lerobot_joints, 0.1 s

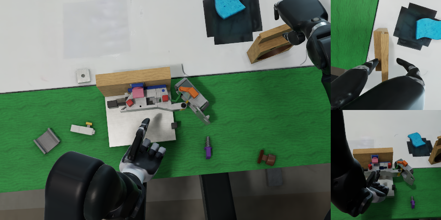R joints -73 -43 45 37 -23 2 48, 618 -260 180, 0 1 -100, 95 30 0, 35, tips 6 94 173, 8 147 188, -6 94 121, -25 98 124, -43 98 120. L joints -124 12 -146 -38 99 -16 -34, 420 59 154, 96 -30 0, 1 3 -100, 21, tips 5 116 163, 5 163 167, 14 113 108, 34 116 106, 51 119 104. Camera 306 23 1218, 13 -1 -99, -5 -100 0
{"right_j1.pos": -72.9, "right_j2.pos": -42.5, "right_j3.pos": 45.2, "right_j4.pos": 37.2, "right_j5.pos": -22.7, "right_j6.pos": 2.0, "right_j7.pos": 47.9, "right_grip.pos": 38, "right_thumb_x.pos": 6.4, "right_thumb_y.pos": 93.8, "right_thumb_z.pos": 172.9, "right_index_x.pos": 8.0, "right_index_y.pos": 147.1, "right_index_z.pos": 187.6, "right_middle_x.pos": -6.4, "right_middle_y.pos": 94.3, "right_middle_z.pos": 120.6, "right_ring_x.pos": -24.6, "right_ring_y.pos": 97.7, "right_ring_z.pos": 123.8, "right_little_x.pos": -42.9, "right_little_y.pos": 98.4, "right_little_z.pos": 120.0, "left_j1.pos": -124.4, "left_j2.pos": 12.0, "left_j3.pos": -146.3, "left_j4.pos": -38.2, "left_j5.pos": 98.5, "left_j6.pos": -16.3, "left_j7.pos": -33.7, "left_grip.pos": 22, "left_thumb_x.pos": 4.7, "left_thumb_y.pos": 116.4, "left_thumb_z.pos": 162.8, "left_index_x.pos": 5.2, "left_index_y.pos": 162.7, "left_index_z.pos": 167.4, "left_middle_x.pos": 13.9, "left_middle_y.pos": 112.7, "left_middle_z.pos": 108.3, "left_ring_x.pos": 34.5, "left_ring_y.pos": 115.7, "left_ring_z.pos": 106.2, "left_little_x.pos": 51.2, "left_little_y.pos": 119.4, "left_little_z.pos": 104.3}

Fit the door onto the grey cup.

{"right_j1.pos": -71.5, "right_j2.pos": -42.2, "right_j3.pos": 45.7, "right_j4.pos": 36.9, "right_j5.pos": -23.4, "right_j6.pos": 1.9, "right_j7.pos": 46.6, "right_grip.pos": 45, "right_thumb_x.pos": 6.4, "right_thumb_y.pos": 94.3, "right_thumb_z.pos": 172.7, "right_index_x.pos": 8.0, "right_index_y.pos": 147.1, "right_index_z.pos": 187.6, "right_middle_x.pos": -6.4, "right_middle_y.pos": 94.3, "right_middle_z.pos": 120.6, "right_ring_x.pos": -24.6, "right_ring_y.pos": 97.7, "right_ring_z.pos": 123.7, "right_little_x.pos": -42.9, "right_little_y.pos": 98.4, "right_little_z.pos": 119.9, "left_j1.pos": -124.4, "left_j2.pos": 12.0, "left_j3.pos": -146.3, "left_j4.pos": -38.2, "left_j5.pos": 98.5, "left_j6.pos": -16.3, "left_j7.pos": -33.7, "left_grip.pos": 22, "left_thumb_x.pos": 4.7, "left_thumb_y.pos": 116.3, "left_thumb_z.pos": 162.8, "left_index_x.pos": 5.2, "left_index_y.pos": 163.6, "left_index_z.pos": 167.5, "left_middle_x.pos": 13.9, "left_middle_y.pos": 112.7, "left_middle_z.pos": 108.3, "left_ring_x.pos": 34.5, "left_ring_y.pos": 115.7, "left_ring_z.pos": 106.2, "left_little_x.pos": 51.2, "left_little_y.pos": 119.4, "left_little_z.pos": 104.3}
